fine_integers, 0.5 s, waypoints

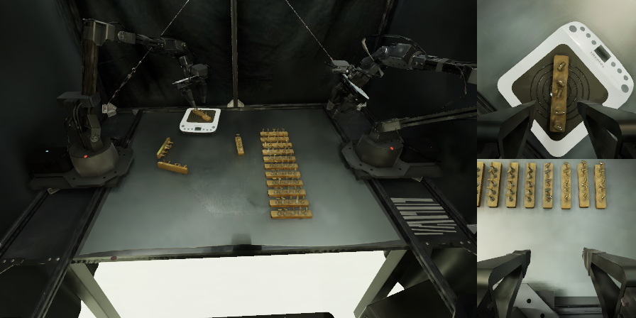R 95 -322 161, 1 57 -82, 100 -1 1, 54. L 327 157 90, -31 -30 -90, -69 72 0, 44. Camera -696 24 588, 79 -3 -62, -4 -100 -1
9533,-32237,16105,-18815,-18701,-6036,5440,32703,15673,8992,10143,-25242,2270,4376

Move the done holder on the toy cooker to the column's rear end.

9539,-32235,16119,-18796,-18701,-6045,5440,33253,16639,9508,9894,-25292,2344,4426
